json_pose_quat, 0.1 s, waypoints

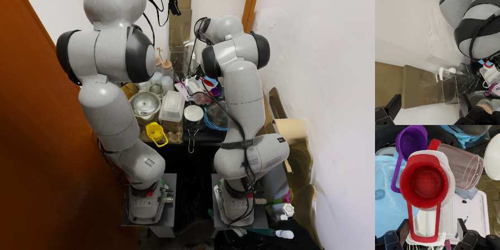R 641 -45 185, -22 38 -90, -79 47 40, 74. L 688 65 574, 53 -29 -80, -84 -8 -53, 89. Camera -309 -5 959, 60 3 -80, 2 -100 -2
{"right": {"position": [0.641, -0.045, 0.185], "rotation": [0.009, 0.461, -0.858, -0.226], "gripper": 0.074}, "left": {"position": [0.688, 0.065, 0.574], "rotation": [0.091, -0.670, 0.671, -0.304], "gripper": 0.089}}

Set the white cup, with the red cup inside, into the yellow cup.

{"right": {"position": [0.642, -0.051, 0.176], "rotation": [0.010, 0.462, -0.858, -0.224]}, "left": {"position": [0.687, 0.065, 0.574], "rotation": [0.088, -0.671, 0.671, -0.302], "gripper": 0.090}}
